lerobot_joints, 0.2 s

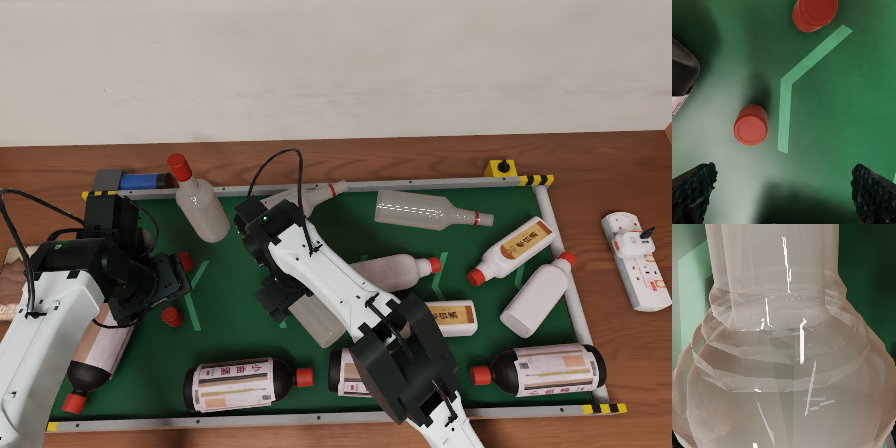R joints 40 139 124 -80 0 0, 350 38 65, -6 -6 -100, 65 -76 1, 94. L joints 2 92 74 -61 3 -24, 330 261 146, 20 -2 -98, 44 -89 11, 75. Camera 78 -37 843, 48 1 -88, -1 -100 -2
{"right_j1.pos": 40.2, "right_j2.pos": 139.0, "right_j3.pos": 124.2, "right_j4.pos": -79.7, "right_j5.pos": 0.5, "right_j6.pos": -0.3, "right_grip.pos": 99, "left_j1.pos": 2.0, "left_j2.pos": 92.3, "left_j3.pos": 74.1, "left_j4.pos": -60.6, "left_j5.pos": 3.1, "left_j6.pos": -24.0, "left_grip.pos": 79}

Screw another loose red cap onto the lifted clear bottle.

{"right_j1.pos": 40.3, "right_j2.pos": 139.0, "right_j3.pos": 124.2, "right_j4.pos": -79.6, "right_j5.pos": 0.5, "right_j6.pos": -0.3, "right_grip.pos": 100, "left_j1.pos": 2.7, "left_j2.pos": 96.3, "left_j3.pos": 78.1, "left_j4.pos": -65.2, "left_j5.pos": 0.9, "left_j6.pos": -27.4, "left_grip.pos": 78}
